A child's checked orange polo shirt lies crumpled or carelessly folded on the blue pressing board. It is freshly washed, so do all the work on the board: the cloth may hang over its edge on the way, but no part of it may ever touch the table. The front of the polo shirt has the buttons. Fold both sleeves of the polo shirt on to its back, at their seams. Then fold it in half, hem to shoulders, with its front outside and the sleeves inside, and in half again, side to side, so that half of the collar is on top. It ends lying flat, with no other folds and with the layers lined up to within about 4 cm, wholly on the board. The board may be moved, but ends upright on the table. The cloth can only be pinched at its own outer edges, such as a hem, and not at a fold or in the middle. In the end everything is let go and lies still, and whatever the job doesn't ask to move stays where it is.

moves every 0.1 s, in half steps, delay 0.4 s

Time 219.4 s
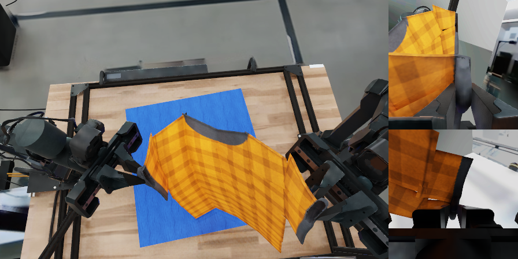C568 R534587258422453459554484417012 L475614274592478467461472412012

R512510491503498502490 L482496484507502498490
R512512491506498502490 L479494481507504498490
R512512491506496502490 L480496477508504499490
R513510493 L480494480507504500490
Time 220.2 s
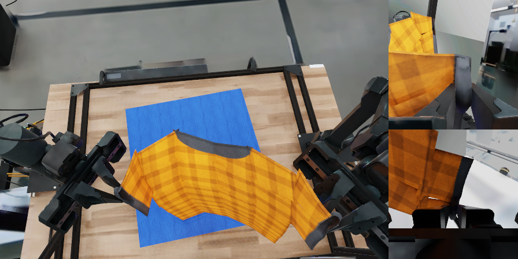C568 R539591255425454453557491418012 L466612265589481459456482412012

R510512493503498502490 L480496480507504498490
R513514493505498504490 L479496479508504499490
R513514493505498504490 L479496479508504499490
R513514493506496502490 L479494479507504498490
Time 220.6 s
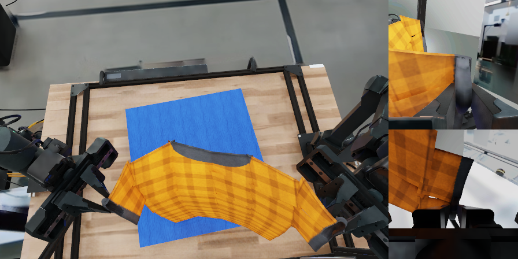C568 R541593253427454450558494419012 L462611261588483455453488413012

R512514494504496501490 L480496477508504499490
R508508496 L487496487
R506510495503500502490 L490496487503502500490
R508512496505498504490 L486498482506504499490
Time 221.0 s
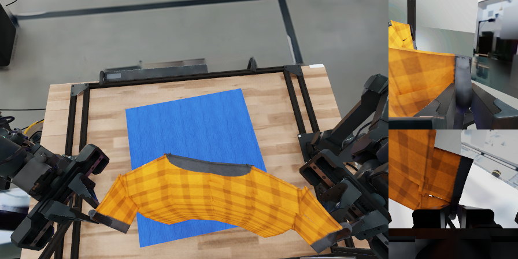C568 R544596252429454447560498420012 L457610256586484451450494414012

R511516496 L481496475507504498490
R513516493503498502490 L481496475507504498490
R512514494505498504490 L483496479507504498490
R509512494505498504490 L486496482507504498490
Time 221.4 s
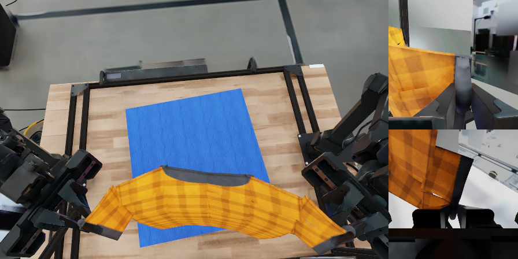C568 R546598251430454446561501421012 L455610253585485449448497415012

R507512498 L487496485506502499490
R507510498502498501490 L488498483506502499490
R507510498503498502490 L489498484506502499490
R507510498 L491496486504502498490
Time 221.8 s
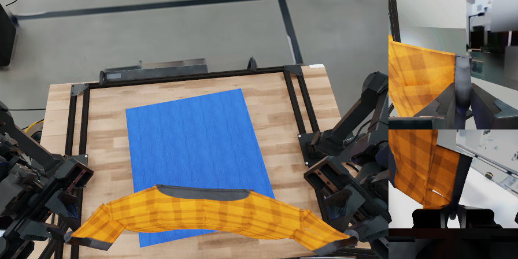C568 R548601250432454443562504422012 L451609248583487445445502416012

R506510499 L491498488504502498490
R504506501502498501490 L493498490
R504506498 L493498490503502500490
R503504500 L495500494
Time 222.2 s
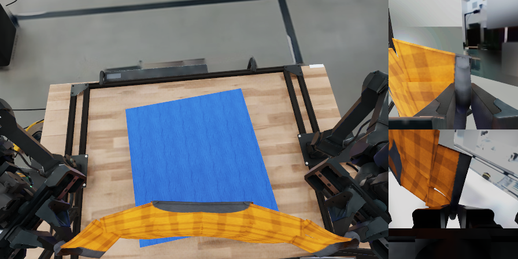C568 R549603249433454441563506423012 L448608245581488443443506418012

R503504500502500501490 L496500495503500500490
R503504500 L496500492503502500490
R503506500 L495498494
R503506500502500501490 L495500494503502500490
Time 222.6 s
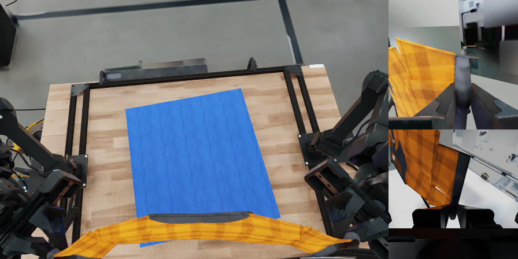C568 R550604249434454440564507424012 L447608243581489442442508419012

R501508498 L495498494
R504506498502498501490 L496498492504500498490
R504506498 L496498492
R503504500 L498500493
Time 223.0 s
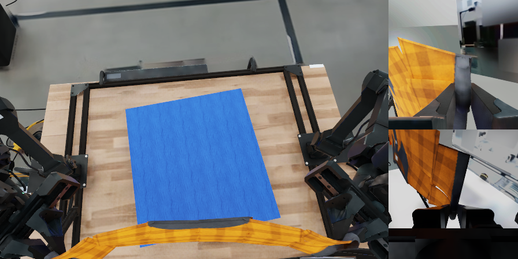C568 R551605249434454440564508424012 L446608242580489441441509419012

R503504500502500501490 L495498494500502500490
R503504500 L496500492503502500490
R503504500 L495498494
R503506500 L496498495
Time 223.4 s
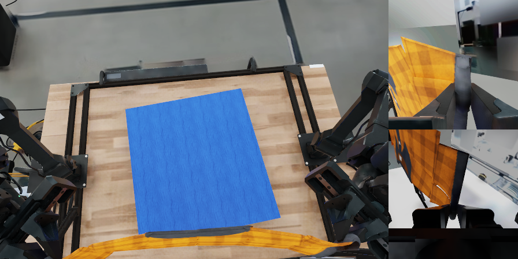C568 R551607249435454439565510424012 L445608240579490440441512420012

hold
hold
hold
L500496503
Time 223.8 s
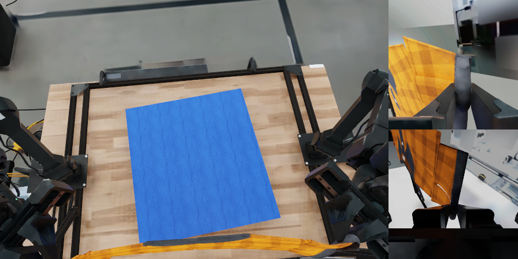C568 R552607248436455438565510425012 L444608239579490439440513421012

hold
hold
hold
hold
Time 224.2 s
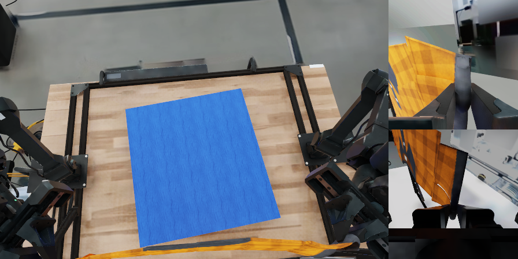C568 R552608248436455438565510425012 L444608239579490439441512421012

hold
hold
hold
hold
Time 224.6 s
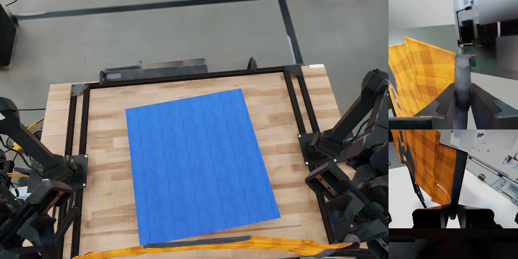C568 R552608248436455438565510425012 L444608239579490440441512420012

hold
hold
hold
hold
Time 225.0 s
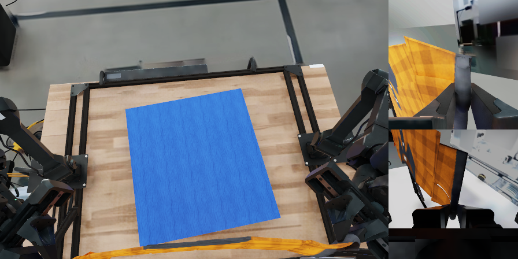C568 R552608248436455438565510425012 L444608239579490440441512420012

hold
hold
hold
hold
hold
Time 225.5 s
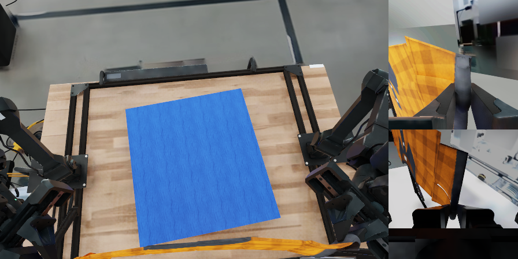C568 R552608248436455438565510425012 L444608239579490440441512420012

hold
hold
hold
hold
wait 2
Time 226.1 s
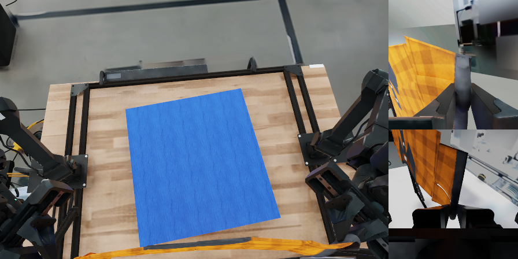C568 R552608248436455438565510425012 L444608239579490440441512420012

R498518499502500501490 L502522494500502500490
R498534499 L503546487
R495558506 L504574491
R495568514 L504588495500498500490
R494554538499504502490 L504566531497490500490
R497534563496506502490 L501540561496486499490
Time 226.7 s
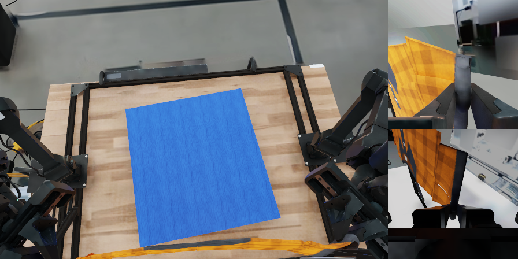C568 R552610249436454438565511424012 L444610238579490439440513421012

R496516578493508500490 L500518583493484500490
R496516575494508498490 L500514583493484500490
R497514576494508498490 L501512584493484500490
R497516576496508499490 L500514583493484500490
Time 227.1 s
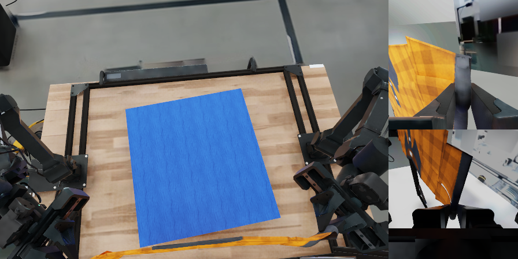C568 R551621254435454440563511423012 L445624241581490442443512419012

R498524579493510500490 L501520588490482500490
R499532580491514498490 L499530590489480502490
R499546584486518495490 L500540593484478501490
R499552590484522495490 L501548594483476502490
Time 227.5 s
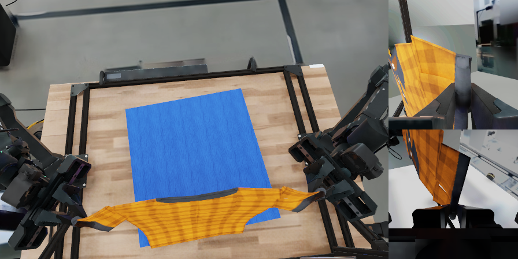C568 R550623270431451446558507419012 L445627258587486452453508412012

R499564590480524493490 L500558596480474503490
R499572590480524490490 L498566594478474503490
R498580589478526486490 L495576592475476503490
R495588589476526482490 L493582588474476505490
